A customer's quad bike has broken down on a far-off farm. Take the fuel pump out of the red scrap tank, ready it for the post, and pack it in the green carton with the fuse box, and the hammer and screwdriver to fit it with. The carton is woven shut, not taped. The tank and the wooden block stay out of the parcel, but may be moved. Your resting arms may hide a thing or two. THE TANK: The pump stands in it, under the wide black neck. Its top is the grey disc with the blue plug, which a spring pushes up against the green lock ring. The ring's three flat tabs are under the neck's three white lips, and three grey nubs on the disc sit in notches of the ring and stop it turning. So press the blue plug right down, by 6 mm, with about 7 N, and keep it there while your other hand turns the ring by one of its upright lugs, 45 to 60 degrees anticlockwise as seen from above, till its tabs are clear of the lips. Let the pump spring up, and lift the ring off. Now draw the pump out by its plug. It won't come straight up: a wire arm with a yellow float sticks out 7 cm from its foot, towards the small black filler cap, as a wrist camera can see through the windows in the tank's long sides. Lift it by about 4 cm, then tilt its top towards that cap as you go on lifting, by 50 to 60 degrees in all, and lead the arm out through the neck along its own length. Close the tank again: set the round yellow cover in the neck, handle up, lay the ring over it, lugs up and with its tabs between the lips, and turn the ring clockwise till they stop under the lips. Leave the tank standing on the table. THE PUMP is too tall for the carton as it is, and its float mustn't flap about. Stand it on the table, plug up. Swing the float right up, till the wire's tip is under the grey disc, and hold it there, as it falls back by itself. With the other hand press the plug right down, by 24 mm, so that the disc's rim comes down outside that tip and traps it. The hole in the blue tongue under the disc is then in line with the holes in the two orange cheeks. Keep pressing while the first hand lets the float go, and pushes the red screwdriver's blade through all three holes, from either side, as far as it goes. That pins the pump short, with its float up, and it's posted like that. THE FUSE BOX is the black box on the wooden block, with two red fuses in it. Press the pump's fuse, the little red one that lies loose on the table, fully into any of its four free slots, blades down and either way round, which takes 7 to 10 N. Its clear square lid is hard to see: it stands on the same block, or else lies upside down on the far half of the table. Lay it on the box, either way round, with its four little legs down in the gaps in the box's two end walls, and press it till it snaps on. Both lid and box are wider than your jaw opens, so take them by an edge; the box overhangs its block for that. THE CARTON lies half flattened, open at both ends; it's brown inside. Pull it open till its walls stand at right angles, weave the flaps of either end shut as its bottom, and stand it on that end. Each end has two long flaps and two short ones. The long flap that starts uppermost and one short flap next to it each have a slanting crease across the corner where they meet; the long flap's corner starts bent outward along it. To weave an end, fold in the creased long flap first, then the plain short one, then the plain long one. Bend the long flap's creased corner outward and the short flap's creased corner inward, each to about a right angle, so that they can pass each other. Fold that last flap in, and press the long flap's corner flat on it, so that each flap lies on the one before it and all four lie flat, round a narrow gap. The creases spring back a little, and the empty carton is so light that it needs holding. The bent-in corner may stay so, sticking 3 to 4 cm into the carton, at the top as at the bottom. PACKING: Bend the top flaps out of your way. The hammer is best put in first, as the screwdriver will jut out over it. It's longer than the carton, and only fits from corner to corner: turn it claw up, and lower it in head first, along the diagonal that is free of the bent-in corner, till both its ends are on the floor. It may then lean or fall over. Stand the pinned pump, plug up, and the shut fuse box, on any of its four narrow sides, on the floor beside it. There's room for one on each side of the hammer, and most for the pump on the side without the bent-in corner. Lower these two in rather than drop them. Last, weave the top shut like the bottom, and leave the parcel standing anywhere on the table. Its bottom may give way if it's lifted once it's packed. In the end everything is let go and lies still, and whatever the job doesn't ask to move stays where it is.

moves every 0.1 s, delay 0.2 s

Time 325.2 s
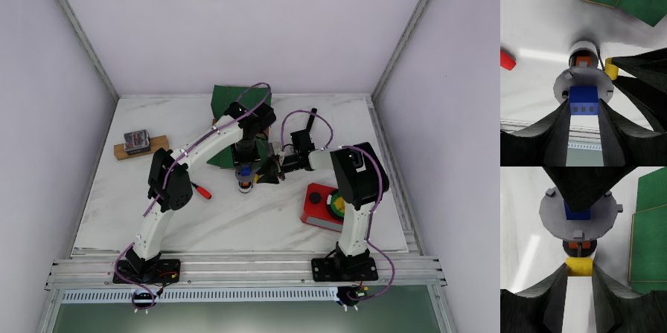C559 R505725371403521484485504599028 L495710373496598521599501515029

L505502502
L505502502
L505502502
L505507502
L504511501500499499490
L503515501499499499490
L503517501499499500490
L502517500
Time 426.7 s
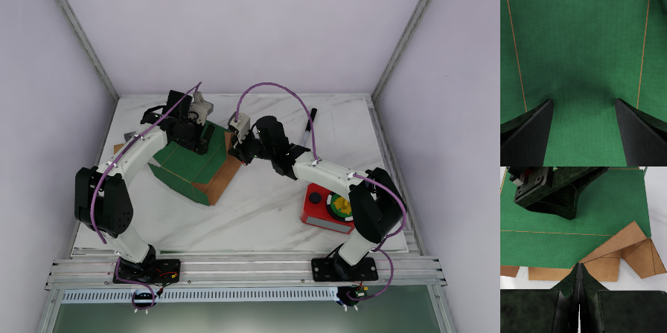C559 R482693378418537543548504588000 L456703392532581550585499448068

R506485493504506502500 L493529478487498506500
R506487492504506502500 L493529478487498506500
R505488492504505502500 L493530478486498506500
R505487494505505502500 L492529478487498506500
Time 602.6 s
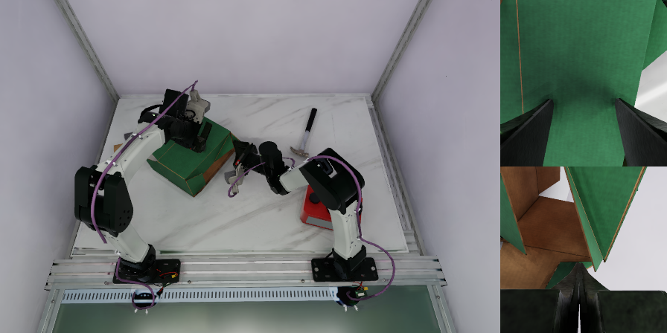C559 R485713400417520553478403503000 L454703394531580551586499449068

R530497489497503499500 L496541478483500506500
R536492483497502500500 L496541478483500506500
R535492490484501507500 L496541478483500506500
R530498496470500514500 L496541478483500506500
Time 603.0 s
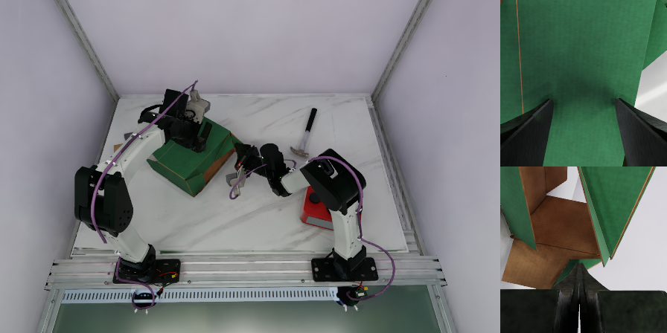C559 R487715398418523553476403506000 L454703394531580551586499449068

R523511502456499519500 L495541478483500506500
R517522503447498522500 L496541478483500506500
R511520504443498524500 L496541478483500506500
R508521503441497526500 L495541478483500506500
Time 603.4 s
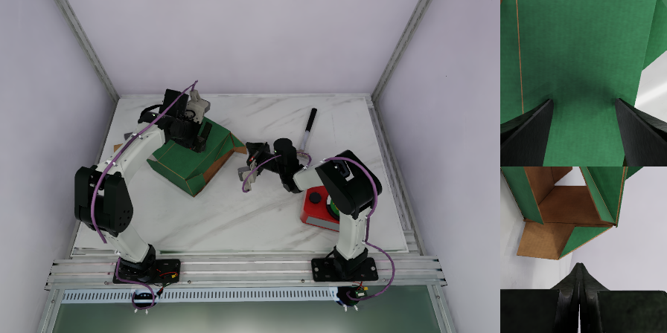C559 R497714399416526549487405528000 L454703394531580551586499449068

R508530500437496525500 L495540478483500506500
R509537497435495525500 L495541478483500506500
R508535495434495525500 L495541478483500506500
R507529494435495525500 L495541478483500507500
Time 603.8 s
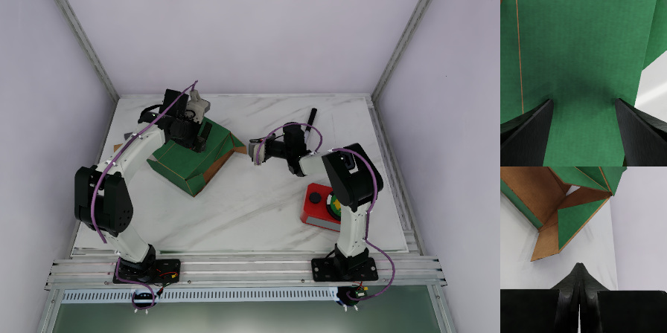C559 R500717405410524536508428569000 L454703394531580551586499449068

R501521497443495522500 L495541478483500507500
R496515499450495520500 L495541478483500506500
R483508505465496514500 L496541478483500506500
R473502510477497509500 L496541478483500506500
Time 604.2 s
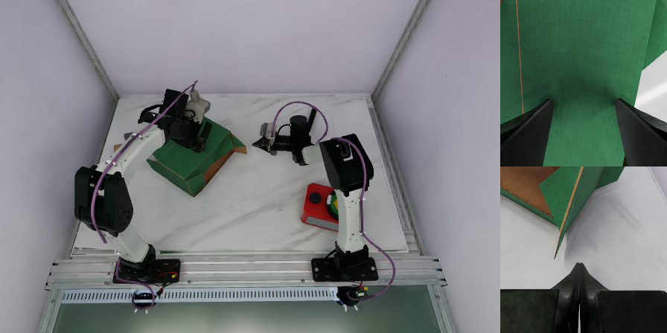C559 R502726408404519522518477596000 L454703394531580551586499449068

R478498508487498505500 L496541478483500506500
R486497502492499503500 L496541478483500506500
R494501495493499501500 L496541478483500506500
R500504495494500501500 L496541478483500506500
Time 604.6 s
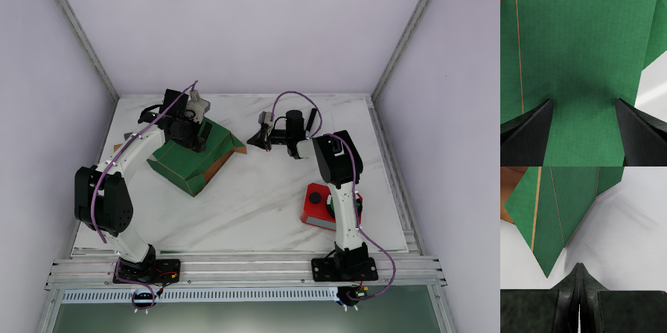C559 R496727413403514517517498599000 L454703394531580551586499449068

R501504496495500500500 L495541478483500506500
R501504497496500500500 L496541478483500506500
R501504497496500500500 L496541478483500506500
R501504497497500500500 L495541478483500506500
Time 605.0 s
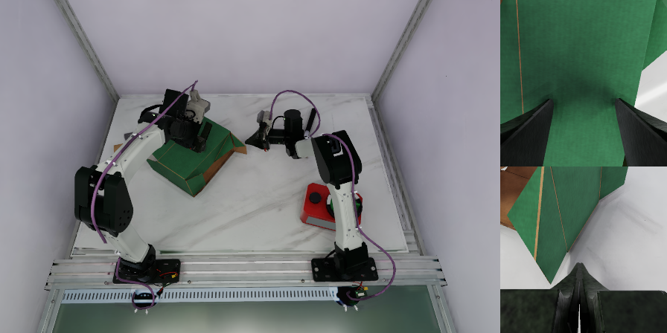C559 R495726412402514516517501599000 L454703394531580551586499449068

R501504497496500500500 L495541478483500506500
R501504497496500500500 L496541478483500506500
R501504497497500500500 L495541478483500506500
R501504497497500500500 L495541478483500506500
R501504497497500500500 L495541478483500506500
R501504497497500500500 L495541478483500507500
R501504497497500500500 L495541478483500507500
R501504497497500500500 L495541478483500506500
R501504497 L496541478483500506500
R501504497 L496541477483500506500
R501504497 L496541478483500506500
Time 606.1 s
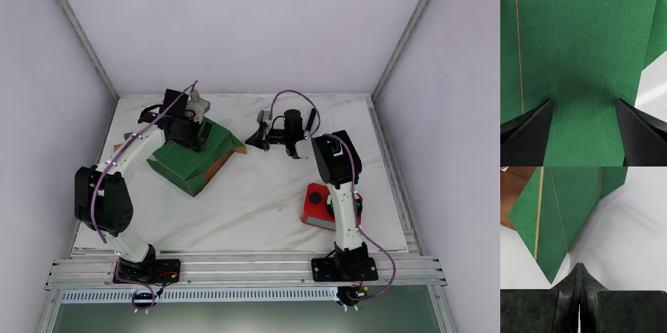C559 R495726412402514516517502599000 L454703394531580551586499449068

R501504498 L496541478483500506500
R501504498 L496541478483500506500
R501504498 L495541478483500506500
R501504498 L496541478483500506500
R501503498 L496541478483500506500
R501504498 L495541478483500506500
R496504488 L495541478483500506500
R491504479 L496541478483500506500
R487504471 L495541478483500506500
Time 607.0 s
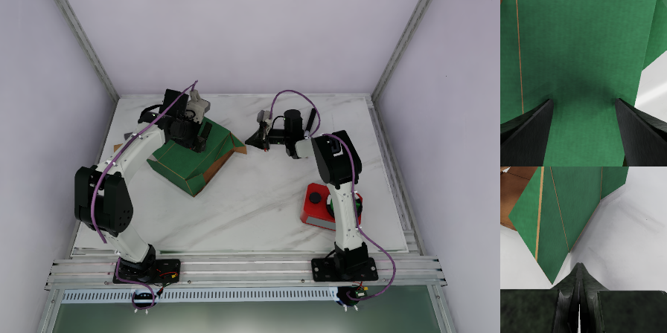C559 R495726412402514516517503599000 L454703394531580551586499449068

R482498471 L495541478483500506500
R479487480504502501500 L495541478483500506500
R477480487506503501500 L495541478483500507500
R473476494506503502500 L495541478483500507500
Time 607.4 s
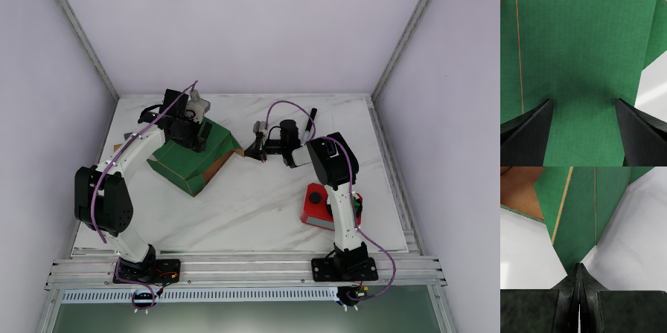C559 R492734402402517512514509599000 L454703394531580551586499449068

R470476498506504502500 L495541478483500506500
R468476501506502502500 L496541477482500506500
R465477502506501502500 L496541476482500506500
R467478506506500502500 L495541475482500507500
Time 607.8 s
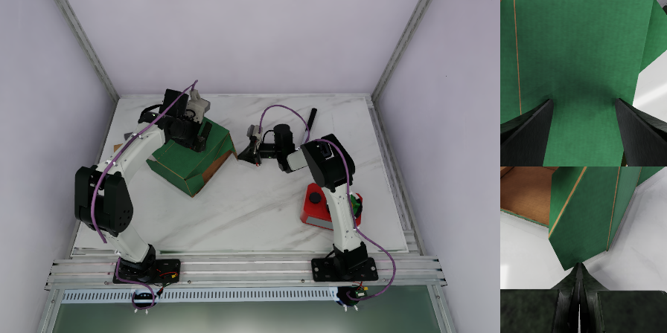C559 R487734400403517515516508598000 L454703394531580552586499449068

R470481509505500502500 L495541475482501507500
R478486509504501502500 L495541475482501507500
R486491507 L495541474482501507500
R490493504 L495541474482501507500
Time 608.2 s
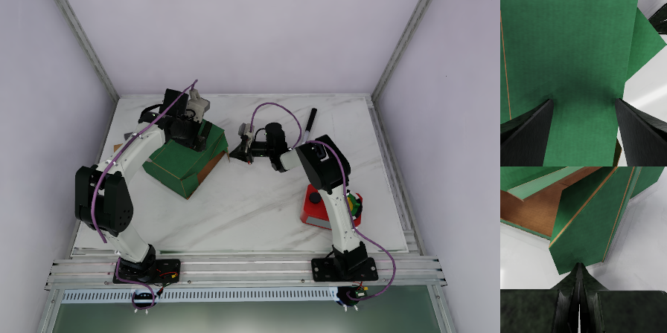C559 R480731400402516515516505599000 L454703395531579552587499450068

R490492503 L495541474482501507500
R502492494 L495541474482501507500
R515491486 L495541474481501507500
R516492485 L495541474481501507500
R520478483503502500500 L495541474482501507500
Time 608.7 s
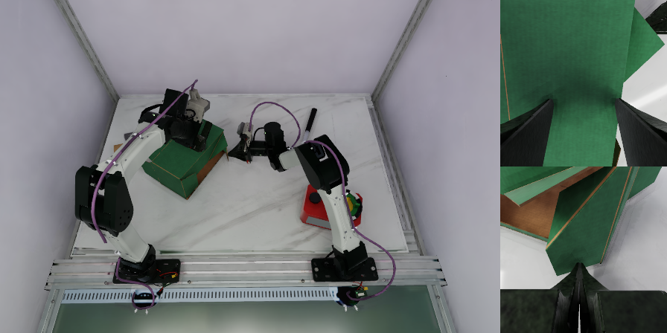C559 R479730401402515515516505599000 L454703395531579553587499450068

R519457487507502502500 L495541474482501507500
R516435488509504501500 L495541474482501507500
R511422490509506500500 L495541474482501507500
R505421491507507498500 L495541474482501507500
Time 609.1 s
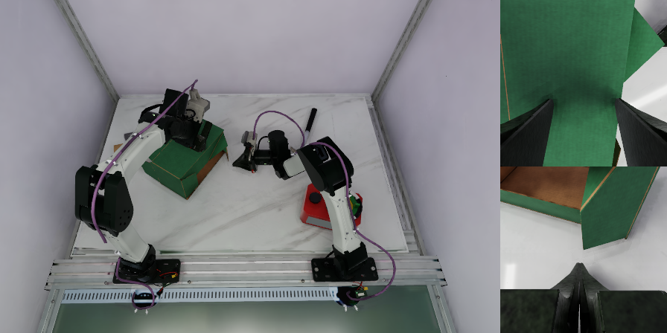C559 R484733392403519514516511598000 L454703395531579553587499450068

R504429490504509496500 L495541474481501507500
R498450493501509494500 L495541474481501507500
R493468497498509493500 L495541474481501507500
R490485506498507494500 L495541474482501507500
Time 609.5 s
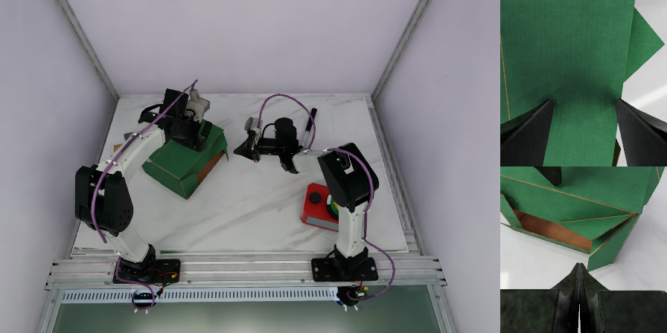C559 R485708390403515519520503598000 L454703395531579553587499450068

R490489513500507495500 L495541474482501507500
R492488516502506497500 L495541474482501507500
R492491515503505498500 L495541474481501507500
R492495514502504498500 L495541474482501507500
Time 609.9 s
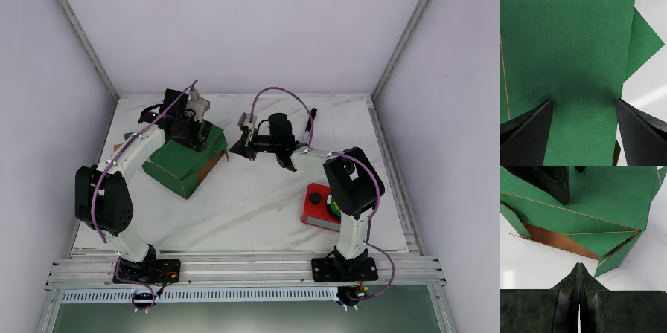C559 R482704388405521522523506597000 L454703395531579553587499450068

R492497513502503498500 L495541474482501507500
R492496513502503499500 L495541474482501507500
R493494512503503499500 L495541474481501507500
R494493510504503499500 L496541474481501507500
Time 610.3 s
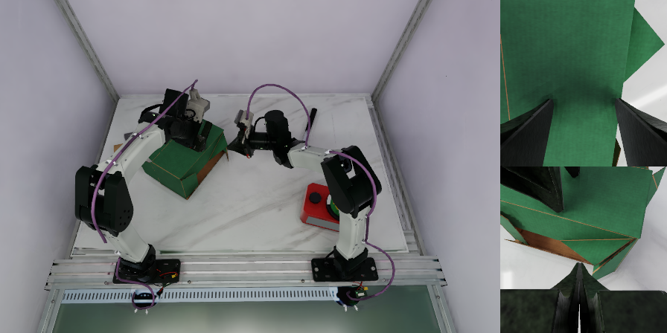C559 R480704390405522522524506597000 L454703395531579553587499450068

R496492509503503500500 L495541474481501507500
R497492508504503500500 L495541474481501507500
R498492509504503500500 L495541474482501507500
R498492509504503500500 L495541474482501507500
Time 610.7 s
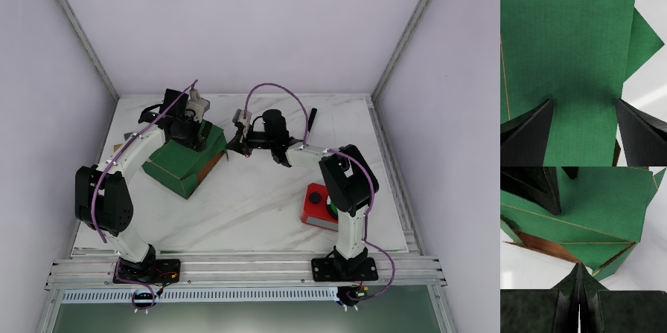C559 R479704391405522522524506597000 L454703395531579553587499450068

R498492509504503500500 L495541474481501507500
R498491508504503500500 L495541474482501507500
R498491508504503500500 L495541474482501507500
R498492507503503500500 L495541474481501507500
R499493506503503500500 L495541474481501507500
R499493506503502500500 L496541474482501506500
R499493505503502500500 L495541474482501507500
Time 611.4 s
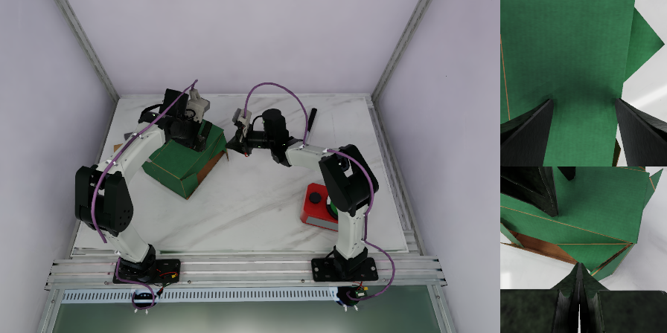C559 R479704392405522523525505597000 L454703395531579553587499450068

R498493505503502500500 L495541474482501507500
R498493505503502500500 L495541474482501507500
R499493505503502500500 L495541474482501507500
R499493505503502500500 L495541474481501507500
R499493505503502500500 L495541474481501507500
R499493505503502500500 L495541474482501507500
R499493505503502500500 L495541474482501507500
R499493505503502500500 L495541474482501507500
R499493504 L495541474481501507500
R499494503 L495541474481501507500
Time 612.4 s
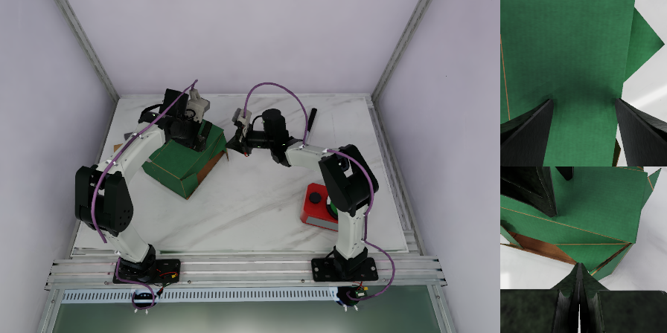C559 R479704392406522524526505596000 L454703395531579553587499450068

R499496501 L495541474481501507500
R500497500 L495541474482501507500
R500497500 L495541474482501507500
R500497500 L495541474482501507500
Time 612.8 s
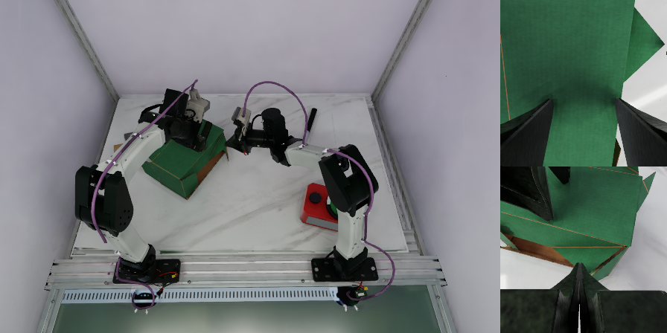C559 R478703393406522526527504596000 L454703395531579553587499450068

R509506494501507500540 L496532478484501506500
R518515488501514500540 L497524482487501505500
R519533485502529501533 L498515486490501504500
R516541486503542503500 L498507490493500503500
R509537495507551505500 L499498494496500502500
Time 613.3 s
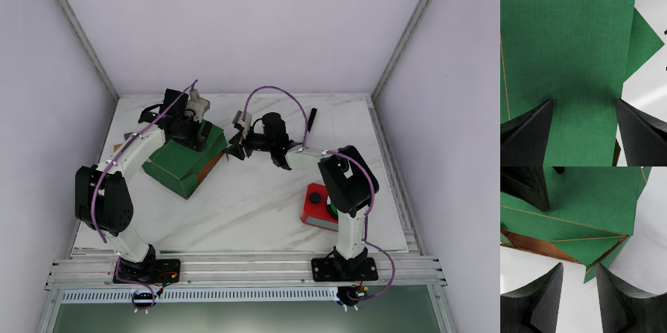C559 R481709391409525532534504594039 L454703395531579553587499450068

R508534504509557507500 L499490499499500501500
R505524519508550508500 L493490501499501501500
R505520527505542507500 L488490504500503501500
R511504526504529507500 L484496503499505501500
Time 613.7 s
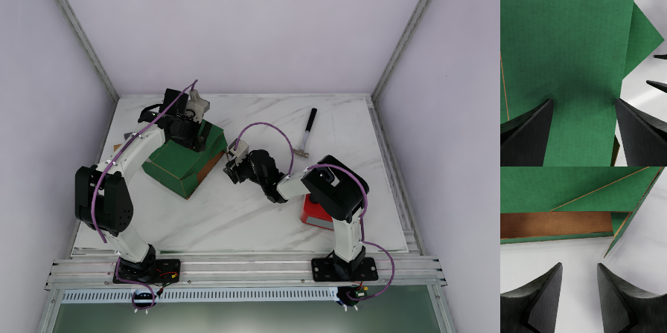C559 R478724383427526563565499576040 L454702394531580551587499450068

R509486525506520508500 L482502502498506501500
R507479517506512508500 L489507500498506500500
R505484511504507507500 L498511499498506500500
R504488508502505505500 L503515497497505500500
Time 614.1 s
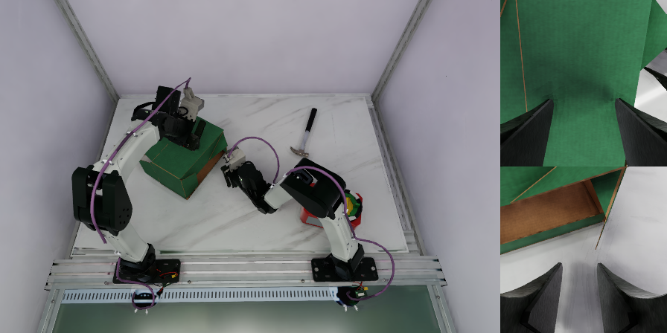C559 R479731387445524580582497557040 L448701395530581551586500449068

R503490506502503505500 L503519496497504499500
R502491505502503504500 L501519494497503499500
R502491505502502504500 L499519491498502499500
R502491505502502504500 L496522486495502501500
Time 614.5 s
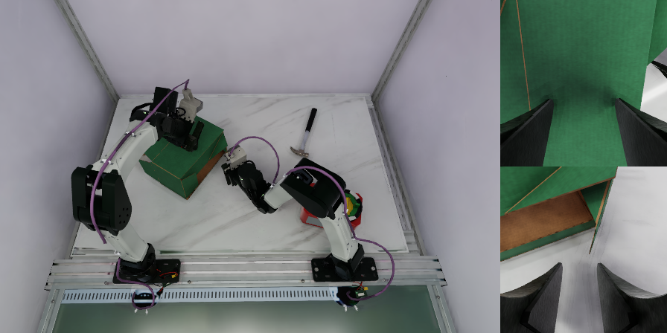C559 R479730388447522582584498554040 L448702395532580551585500447068

R502491505502502504500 L495525481491501503500
R502491505502502504500 L493529477487501504500
R502491505502502504500 L491533473483501505500
R502491505502502504500 L490536468481501506500
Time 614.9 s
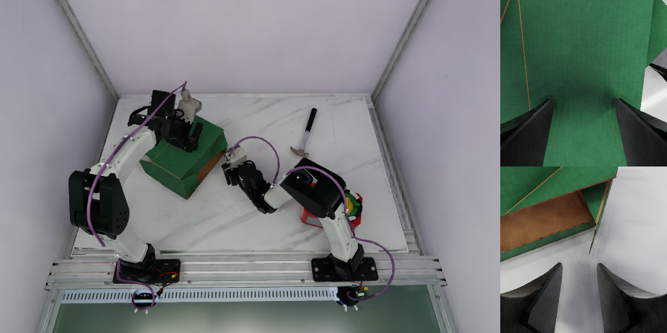C559 R479730388448522582584498554040 L448702395534577554584501446068

R501491504502502504500 L488540464478501506500
R501491504502502504500 L487543460476501507500
R501492504501502504500 L485546457474501508500
R501493504501502503500 L487545457475501508500
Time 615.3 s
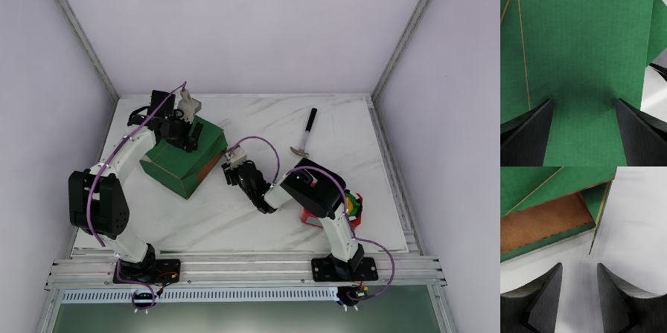C559 R479729388448522582584498554040 L448702395534577554584500446068

R501493503501501503500 L487545457475501508500
R501494503501501503500 L487545458475501508500
R501494503501501503500 L487545458475501508500
R501494503501501503500 L487545458476501508500
R501494503501501503500 L487545458476501508500
R501494502501501503500 L488545458475501508500
R501494502501501503500 L488545459476501508500
R501494502501501503500 L488545459476501508500
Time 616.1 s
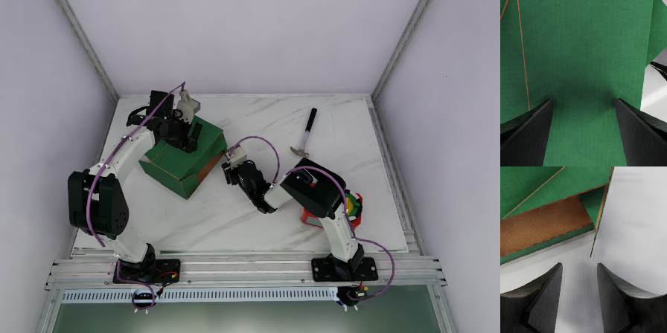C559 R479729389448521583584499554040 L447702395535577553584499446068

R501494502501501503500 L488545459476501508500
R501494502501501503500 L488545459476501508500
R501495502 L488545459476501508500
R502496502 L488545459476501508500
R502498502 L488545459476501508500
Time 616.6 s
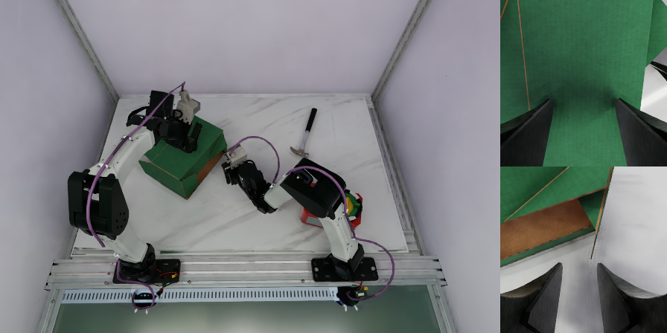C559 R479728389448520583584500554040 L447702395535577553584499446068

R503499501 L488545459476501508500
R503500501 L488545459476501508500
R503500501 L488545459476501508500
R503500501 L488545459476501508500
R503500501 L488545459476501508500
R503501501 L488545459476501508500
R503501501 L488545459476501508500
R503500501 L488545459476501508500
R503501501 L488545459476501508500
R503500501 L488545459476501508500
R503501501 L488545459476501508500
R502501506 L488545459476501508500
R502502510 L488545459476501508500
R500502514 L488545459476501508500
R499504516 L488545459476501508500
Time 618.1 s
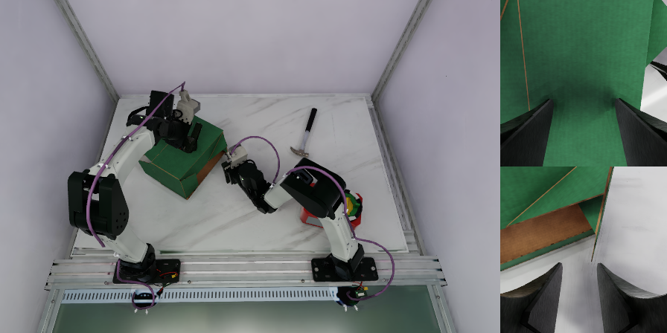C559 R479727389448518583585501553040 L447702395535577553584499446068

R494508513 L488545459476501508500
R491511509498499497500 L488545459476501508500
R488512506497498496500 L488545459476501508500
R487513505497498496500 L488545459476501508500
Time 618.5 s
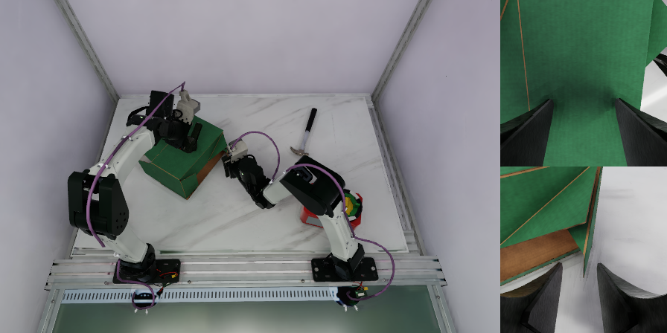C559 R478725395449515585586502551040 L447702395535577553584499446068

R487514503497497496500 L488545459476501508500
R488515502497496496500 L488545460476501508500
R490516500496495495500 L488545460476501508500
R489515499496493495500 L488545460476501508500
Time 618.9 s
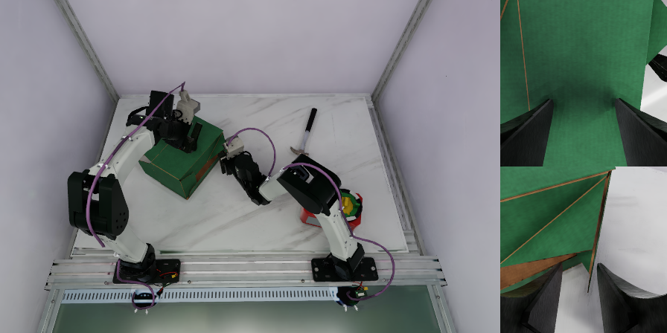C559 R475724397449514585586502551040 L447702394535578553584499446068

R487515498496490495500 L489545460476501508500
R485515497497487496500 L489545460476501508500
R485515494497487496500 L489545460476501508500
R487514493497489496500 L489545460476501508500
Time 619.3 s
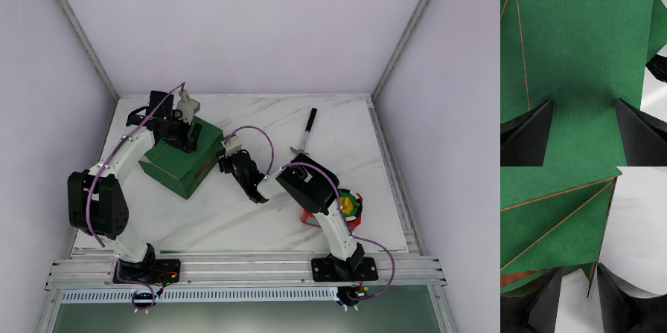C559 R473725399448515584585502552040 L447702394534578553584499446068

R489513492498491496500 L489545460476501508500
R491512494498492496500 L489545460476501508500
R491511494498493496500 L489545460476501508500
R491511493498493496500 L489545460476501508500
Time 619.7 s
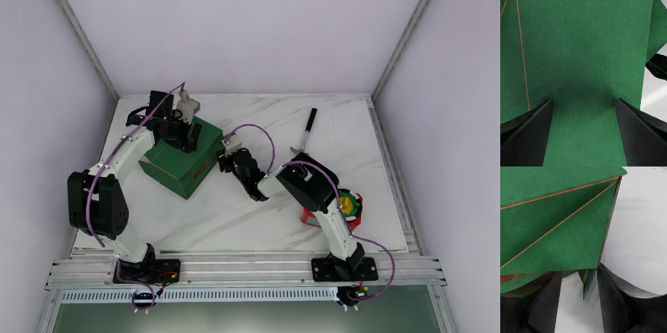C559 R473725399445516582584503555040 L447702394534578553584499446068

R491511493498493496500 L489545460476501508500
R491511493498493496500 L489545460476501508500
R491511493498493496500 L489545460476501508500
R491511493498493496500 L489545460476501508500
R491511493498493496500 L489545460476501508500
R492511493498493496500 L489545460476501508500
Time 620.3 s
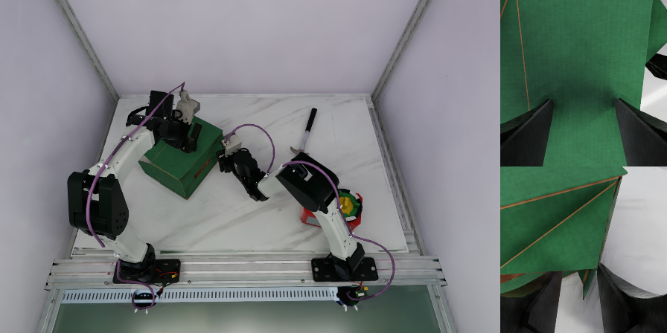C559 R473725400445516582583502555040 L447702394534578553584499446068

R493510494498494497500 L489545460476501508500
R495507494498496498500 L490545460476501508500
R497504496 L490545461476501508500
R498502497 L490545461476501508500
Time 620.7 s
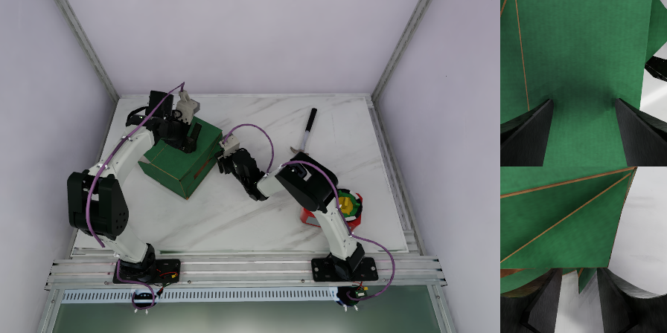C559 R471728399442518579581501559040 L447702394534578553584499446068

R498501498 L490545461476501508500
R498500498 L490545461476501508500
R498500498 L490544461476501508500
R498500498 L490545461476501508500
R498500498 L490545461476501508500
R498500498 L490545461476501508500
R498500498 L490545461476501508500
R498500498 L490545461476501508500
R498500498 L490545461476501508500
R498500498 L490545461476501508500
R499500499 L490545461476501508500
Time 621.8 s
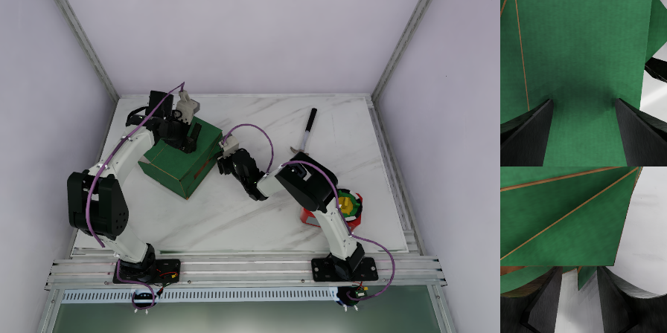C559 R471728398442520579580500560040 L447702394534578553584499446068

L490545461476501508500
R497501498500495500500 L490545461476501508500
R495501498500490501500 L490545461476501508500
R493502497500486501500 L490545461476501508500
R493501498501484501500 L490545461476501508500
R493500498501484501500 L490545461476501508500
R493498499502484501500 L490545461476501508500
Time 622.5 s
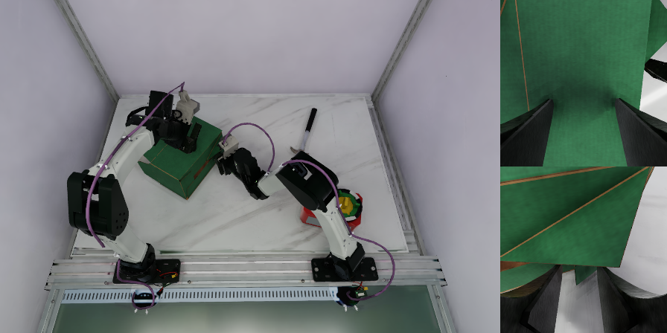C559 R470729398436521574575501566040 L447702394534578553584499447068

R493496500502484501500 L490545461476501508500
R492496499502484501500 L490545461476501508500
R492495499502483502500 L491545461476501508500
R493495499502483502500 L491545461476501507500
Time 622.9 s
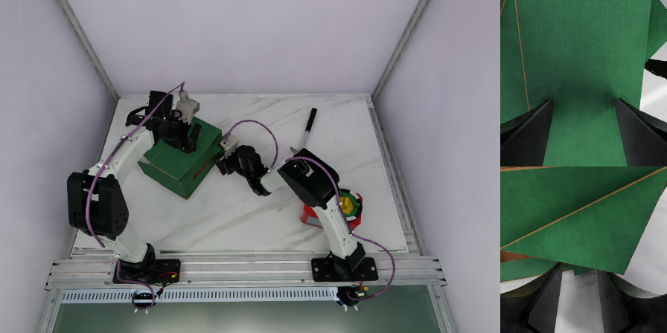C559 R469730397425521563565502576040 L446702394534578553585499447068

R493494499502483502500 L491545462476501507500
R494493499502484502500 L491545462476501507500
R496493500503488501500 L492545462477501507500
R497494499503492501500 L492545463477501507500
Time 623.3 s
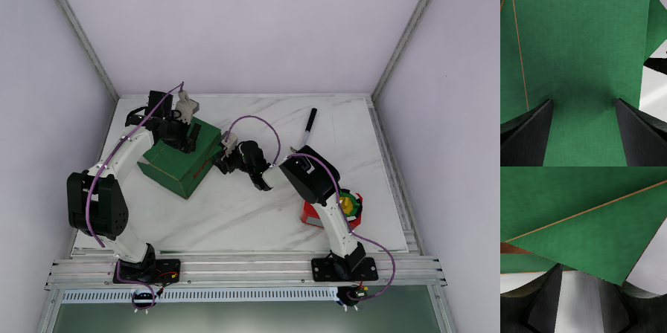C559 R467731397416521551552504585040 L446702394534578552585499447068

R498494500503496501500 L492544463477501507500
R498494500503498501500 L492545463477501507500
R499494503503499501500 L492545463477501507500
R499494503503500501500 L492545463477501507500
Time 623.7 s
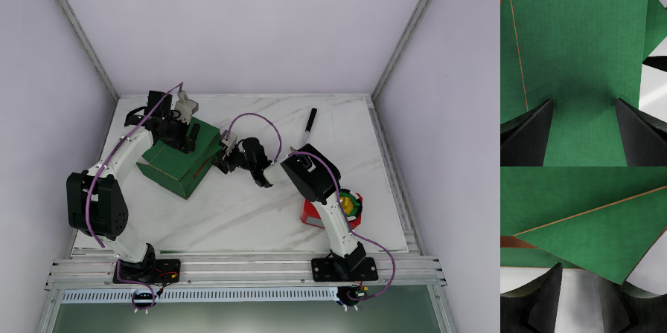C559 R466731396412521543545504589040 L445702394533578552585499447068

R499493504503500501500 L492545463477501507500
R499493504503501501500 L492545463477501507500
R500493505503501502500 L492545463477501507500
R500493505503501502500 L492545463477501507500
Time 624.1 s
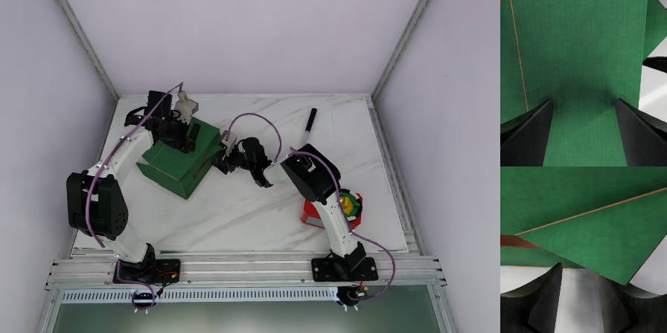C559 R466731396412521543544505589040 L445702394533578552585499447068

R500493505503501502500 L492545463477501507500
R500493505503501502500 L492545463477501507500
R500493505503501502500 L492545463477501507500
R500493504503501502500 L492545463477501507500
R500493504503501501500 L492545463477501507500
R500493504503501501500 L492545463477501507500
R500494504503501501500 L492545463477501507500
R500493504503501501500 L492545463477501507500
R500493504503501501500 L492544463477501507500
R500493504503501501500 L492545463477501507500
R500493504503501501500 L492545463477501507500
R500494504503501501500 L492545463477501507500
R500493504503501502500 L492545463477501507500
R500494504503501501500 L492545463477501507500
R500494504503501501500 L492545463477501507500
R500494504503501501500 L492545463477501507500
R500494504503501502500 L492545463477501507500
R508493499503501501500 L492545463477501507500
R517492494502500501500 L492545463477501507500
R525492489501500500500 L492544463477501507500
R533492484 L492545463477501507500
R533475486499497499489 L492545463477501507500
R531458491501494500489 L492545463477501507500
R527440494501488500475 L492545463477501507500
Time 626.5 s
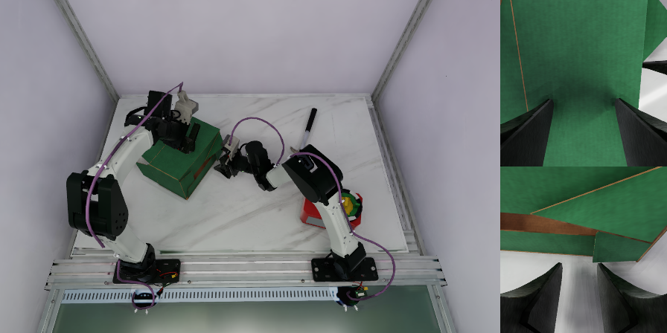C559 R469732391411522539541505591039 L445702394533578552585499447068

R525435490500483498482 L492545463477501507500
R517446489498481496475 L492545463477501507500
R509453492497482495487 L492545463477501507500
R501476494495487494494 L492545463477501507500
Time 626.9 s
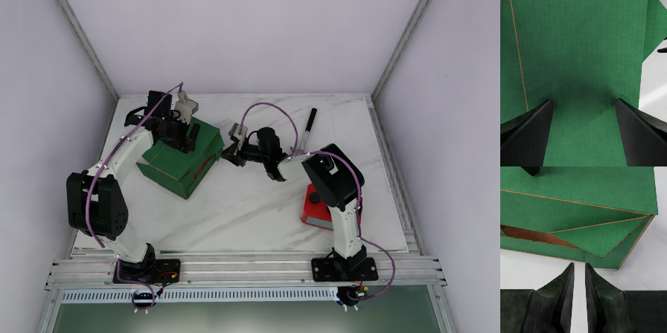C559 R475713391406517530531501595010 L445702394533578552585499447068

R499497494492493494500 L492545463477501507500
R500509496492497494500 L492545463477501507500
R500514499492500494500 L492545463477501507500
R500515502493501495500 L492545463477501507500
